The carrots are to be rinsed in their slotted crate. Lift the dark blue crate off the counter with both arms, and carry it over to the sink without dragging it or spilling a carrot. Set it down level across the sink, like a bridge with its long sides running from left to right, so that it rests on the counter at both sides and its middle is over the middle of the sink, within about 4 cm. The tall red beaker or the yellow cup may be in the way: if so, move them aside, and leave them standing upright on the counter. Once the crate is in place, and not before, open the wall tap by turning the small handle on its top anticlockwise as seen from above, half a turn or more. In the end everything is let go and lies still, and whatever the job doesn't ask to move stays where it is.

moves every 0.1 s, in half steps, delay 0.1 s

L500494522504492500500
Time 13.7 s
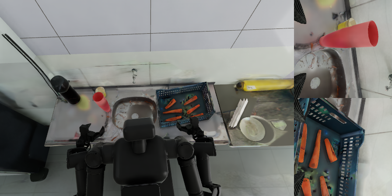C562 R564793351472560575594502534095e570747220 L401790341516557581598501480095e419755211

L500488546508486499500
L510470599520472496500e487570561
L511460641528458496500e490598598
L523464616524472496500
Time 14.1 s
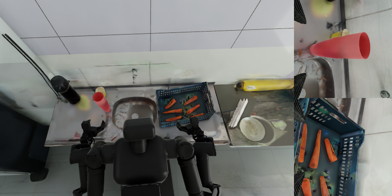C562 R564793351472560575594502534095e570747220 L398788354499550587600503500095e418763218

L525472582518484495500
L507488539508492499500
L511496513e485502509
Le484494497
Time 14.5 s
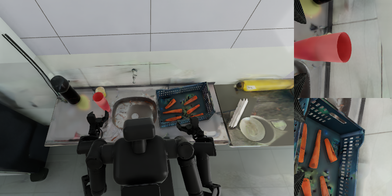C562 R564793351472560575594502534095e570747220 L402783368490540591599500511095e419774230

L496504498
hold
hold
hold
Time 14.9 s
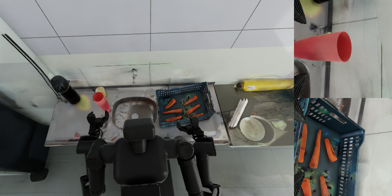C562 R564793351472560575594502534095e570747220 L402783368491540591599500510095e417774230

hold
L499508518
L497516536
L497524560
L496528574e446520566
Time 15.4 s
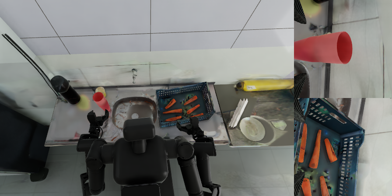C562 R564793351472560575594502534095e570747220 L400787374490541591599501511095e414776236

L496530580e444516570
L496532580
L498530574
L499524566
